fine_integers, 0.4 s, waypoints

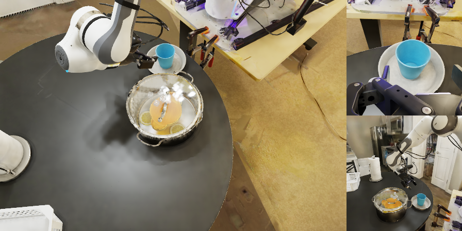R 412 14 144, -82 0 -57, 0 100 0, 89. Camera 768 547 904, -29 -33 -90, -74 67 0
41201,1439,14385,76,-21747,-22,8860

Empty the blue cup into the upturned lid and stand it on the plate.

done
